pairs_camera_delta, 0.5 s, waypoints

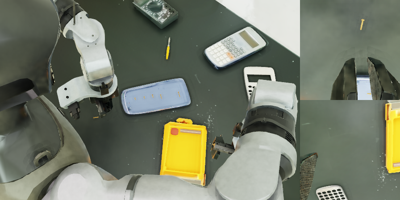R 168 116 604, 0 50 87, -96 -25 14, 81. L -106 16 739, -3 49 87, -33 -83 46, 11. Camera 695, 0 -48 -88

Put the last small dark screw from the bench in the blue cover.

R: position x=+0 y=+0 z=+0 rotation rx=-0.1 ry=+0.1 rz=+0.0 grip=+1 | L: position x=-12 y=+12 z=+9 rotation rx=+0.3 ry=+5.6 rz=+7.5 grip=+1
